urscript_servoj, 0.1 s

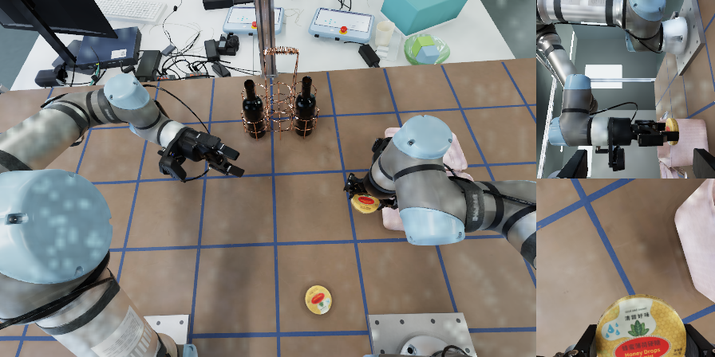R joints 88 -96 127 -123 -90 24, 400 -248 136, 0 0 -100, -43 -90 0, 72. L joints -84 -122 -86 -150 35 -92, 460 74 255, -47 -89 0, 0 0 -100, 88. Camera 183 -16 789, 41 4 -91, -2 -100 -5
servoj([1.5357, -1.6727, 2.2232, -2.1422, -1.5700, 0.4162]) # right
rq_move(47) # right
servoj([-1.4623, -2.1373, -1.5040, -2.6202, 0.6174, -1.6131]) # left
rq_move(0) # left

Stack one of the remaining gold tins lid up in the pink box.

servoj([1.2587, -1.7355, 2.1345, -1.9920, -1.5639, 0.5206]) # right
rq_move(164) # right
